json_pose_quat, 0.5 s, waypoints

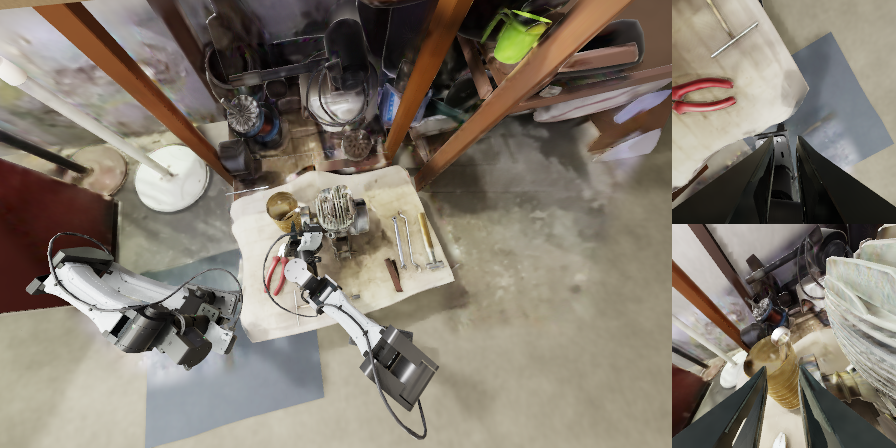R 289 22 188, 88 42 -22, 31 -86 -40, 34. L -38 175 138, -5 -27 -96, -98 17 0, 26. Camera 136 -127 877, 25 5 -97, 20 -98 0
{"right": {"position": [0.289, 0.022, 0.188], "rotation": [0.264, -0.780, -0.008, -0.567], "gripper": 0.034}, "left": {"position": [-0.038, 0.175, 0.138], "rotation": [0.104, 0.637, -0.759, 0.087], "gripper": 0.026}}

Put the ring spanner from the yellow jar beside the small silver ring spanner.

{"right": {"position": [0.328, 0.041, 0.180], "rotation": [0.256, -0.780, -0.019, -0.571]}, "left": {"position": [-0.038, 0.175, 0.137], "gripper": 0.025}}
